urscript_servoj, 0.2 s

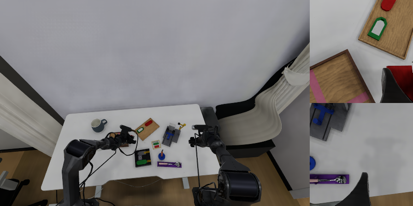R joints -10 82 -38 1 34 -2, 269 -341 232, 27 -4 -96, -11 -99 1, 72. L joints -24 126 -57 17 -13 -17, 407 86 110, 51 -35 -79, -47 -88 9, 29. Camera -44 -66 1058, 61 -4 -79, -9 -100 -2
servoj([-0.1671, 1.4277, -0.6630, 0.0148, 0.5936, -0.0430]) # right
rq_move(70) # right
servoj([-0.4173, 2.1933, -0.9893, 0.2891, -0.2326, -0.2883]) # left
rq_move(180) # left

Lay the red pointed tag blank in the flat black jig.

servoj([-0.1710, 1.4351, -0.6784, 0.0254, 0.6299, -0.0526]) # right
rq_move(69) # right
servoj([-0.4221, 2.2546, -0.9575, 0.5506, -0.4333, -0.1486]) # left
rq_move(197) # left
